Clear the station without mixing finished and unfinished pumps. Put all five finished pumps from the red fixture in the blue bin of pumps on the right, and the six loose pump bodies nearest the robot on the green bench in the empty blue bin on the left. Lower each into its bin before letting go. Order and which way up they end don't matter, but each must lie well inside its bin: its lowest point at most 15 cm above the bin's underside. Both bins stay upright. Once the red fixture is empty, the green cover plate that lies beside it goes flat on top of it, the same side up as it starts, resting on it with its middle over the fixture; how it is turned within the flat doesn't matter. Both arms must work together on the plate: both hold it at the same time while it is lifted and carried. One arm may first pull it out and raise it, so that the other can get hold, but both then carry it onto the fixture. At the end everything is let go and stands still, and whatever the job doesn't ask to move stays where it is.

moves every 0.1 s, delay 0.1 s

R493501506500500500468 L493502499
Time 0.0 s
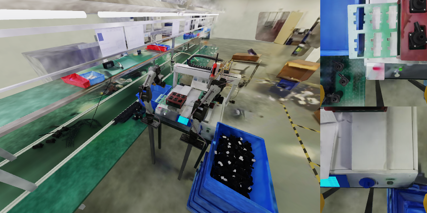C540 R619654448522588542587501451094 L499653514523589539588498452094

R485501512501500500468 L486504498
R476502520501500499485 L477507497
R472501524502502499500 L472505494502501499500
R471499524503504499500 L471503493503502499500
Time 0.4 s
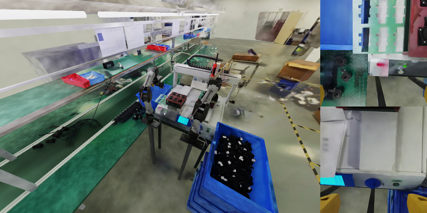C540 R611656455519589542590501457063 L492658514520591537590498456094

R472499523503506498500 L472502493504504499500
R473499523503507498500 L473503494504505499500
R474500524503507499500 L474504494504506499500
R476502526502507499500 L475504495504506499500
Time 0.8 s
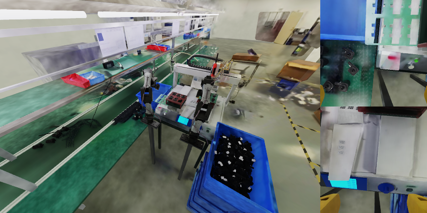C540 R600656462519588544591500459063 L481660513519591538591498459094

R475502527502507499500 L475504495504506499500
R475500528503507498500 L475504495504506499500
R475495529505507498500 L475504494504506499500
R475492531507507498500 L475505494504506499500
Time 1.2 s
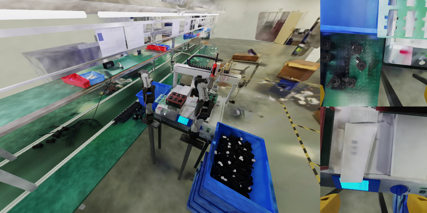C540 R587661472520589542591498459063 L469663511519590538592498460094

R475491531507506498500 L475506495503506499500
R475492531506506498500 L475507496503506499500
R475492532506506498500 L474508498502506499500
R474492532506506499500 L474509498502506499500
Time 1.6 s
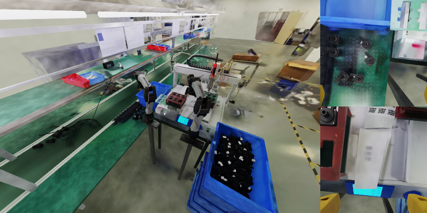C540 R576661482522587543591498459063 L458666509519590539592498461094

R473493531506505499500 L474509498503506499500
R473493531506505499500 L474508498503505499500
R473494530506505499500 L474508498503505499500
R473494530506504499500 L473508499503505499500
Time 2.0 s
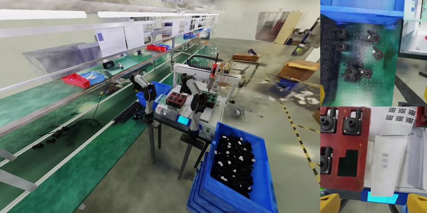C540 R567662491522586546591498459063 L449669508519590539592498461094

R473495529505504499500 L472508499503505499500
R474495527505504498500 L473505500504504500500
R483494520504504499500 L481500502505504500500
R487494517504504499500 L484497503505504501500
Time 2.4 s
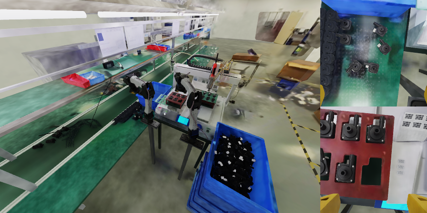C540 R555664500523585547592498460063 L438675506521591537592495461094

R489492516505504499500 L485495505506504501500
R488493516505504499500 L484495505505503501500
R489495513503503499500 L486495505505502501500
R492495512503503499500 L488494505505502502500
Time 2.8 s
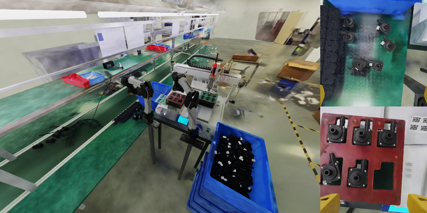C540 R551663504524585548591498459063 L434676506522590537591494460094

R494495511504503499500 L490493505505502502500
R495494509504503499500 L490492505505502502500
R495495508503502499500 L489493505505501501500
R495495509503502499500 L489493505505501501500
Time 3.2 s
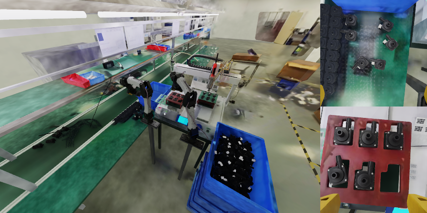C540 R548663506524584548591498459063 L432677505521591537591495459094

R495496508503502499500 L490493505505501501500
R497496506503503499500 L493492506505502501500
R500496504503503500500 L495492506505502501500
R501495503503503500500 L496492506505501501500
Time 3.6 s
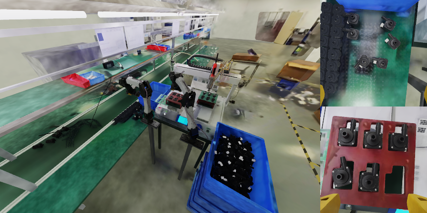C540 R547664508524584548591497459063 L430677505521591537591495459094

R502495503503502500500 L497492506505501501500
R502495503503502499500 L497492506505501501500
R502495503503502499500 L497492505505501501500
R502495503503502500500 L497493505504501501500
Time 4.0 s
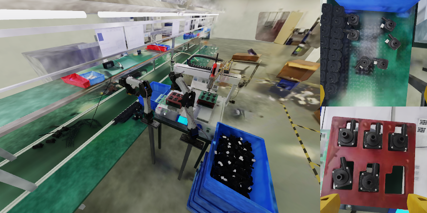C540 R547663508525584549591497458063 L430676506521590538591496459094

R501496502 L498495504503501501500
R500496502 L499497502
R500497501
R500498500
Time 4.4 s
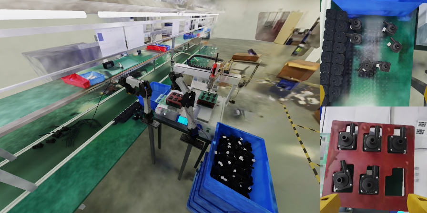C540 R547663509525583550590498457063 L430675506521589540591497458094

hold
hold
hold
R500503499499500500487 L501505501500498500464
R500504499498500500487 L504510501500496500464
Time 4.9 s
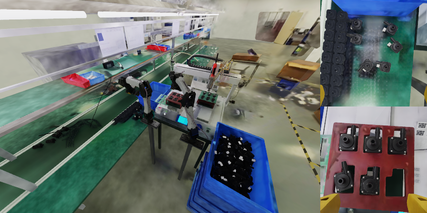C540 R547662509525582551590499457060 L429675507521589541591498458085

R499509500498501500494 L513524501498490499483
R499513500497501500500 L523534499497485497500
R499517500497501501500 L529536499496482497500
R499516500497501501500 L530538498495480497500
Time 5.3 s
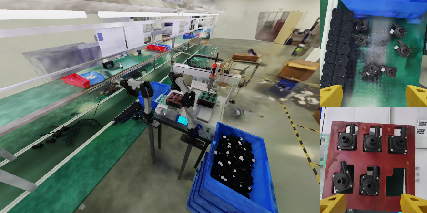C540 R547666510526583549590498456051 L431684510514588545594502466059

R499514498497502501500 L529540497494479496500
R499510498498502502500 L527542495493478496500
R498512499498502503500 L525543495493477496500
R498513499497502503500 L525543494493476496500
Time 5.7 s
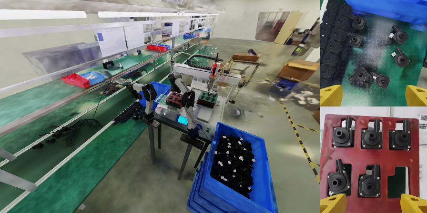C540 R547671510527585546589496454051 L439697512507589546598501482059

R498513499497501503500 L524543493493476497500
R498515499497501503500 L522543493493475497500
R498518499496501503500 L521543493494475498500
R498517498496502503500 L520544493494475498500
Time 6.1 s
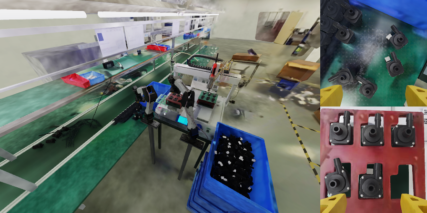C540 R546675510527586544588496453051 L446710514501590544600499500059

R497516499497502503500 L519544492494475499500
R497518500497502503500 L517544491494475499500
R498518499496501503500 L515545489493477499500
R498514499497501502500 L509537486493481499500
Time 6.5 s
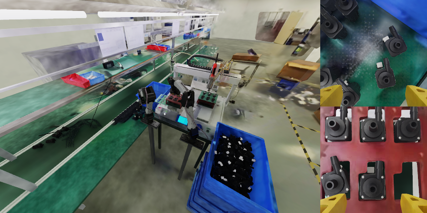C540 R545679510526587542587497451051 L453722516494590543598498517059

R498513499497501502500 L505532486494485500500
R499513499497501502500 L502528488495488501500
R499513499496501502500 L503528487494491501500
R499513499496500502500 L504526486494493501500
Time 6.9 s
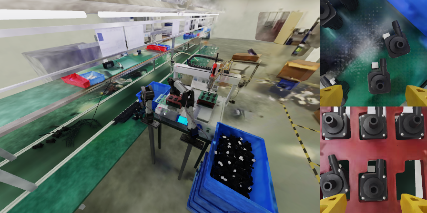C540 R545681510526587541587497451050 L454730516491591540596497527059

R499512500497500502500 L503522487496494501500
R499513500497500501500 L503519488496495501500
R500513499496500501500 L503517487496495501500
R500512499496501501500 L504516487495496502500
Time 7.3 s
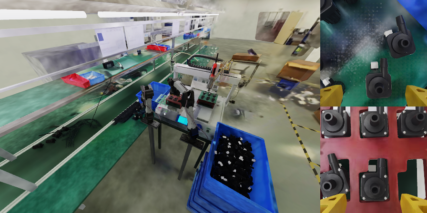C540 R545682510526588541587498451050 L455734516491591540595496530059

R500512500497501501500 L504516487495496502500
R500513500497501501500 L503516488496496502500
R500512499497500501500 L502513487496496502500
R500510499497500501500 L502511486496497502500
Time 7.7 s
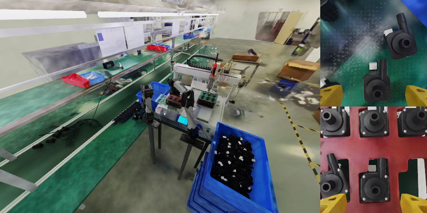C540 R545683510526588540587498450050 L455736516490591539595497532059

R500509499497500501500 L501508487496498502500
R500507499497500501500 L501508488496498502500
R500507499497500501500 L501508488496498502500
R500507500 L501508488496498502500
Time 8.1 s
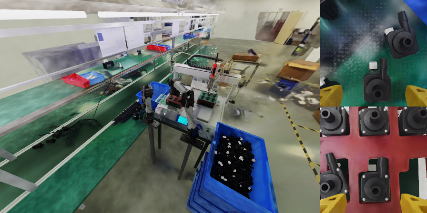C540 R545684510525588540587498450050 L455737515489592539595497532059

R501505500 L501506490497498501500
R502502500 L500503494
R502499500 L500501497
R502497501
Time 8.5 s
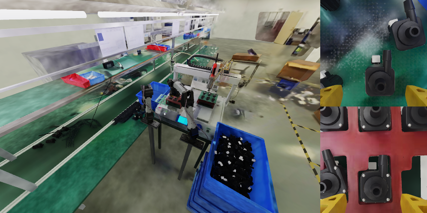C540 R544686510525589538587497450050 L455738513488592536594499534059

R501497501
R500497501
R500497501
hold
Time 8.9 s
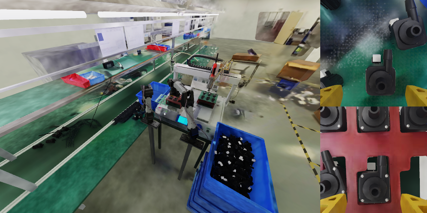C540 R545685510525589537587497450050 L455739513488593536594499534059

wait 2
R501506500 L505510500500498500500
R502512501501500501500 L508518499500497500500
R503515500 L508521497499496500500
R504513496 L503521495498496500500
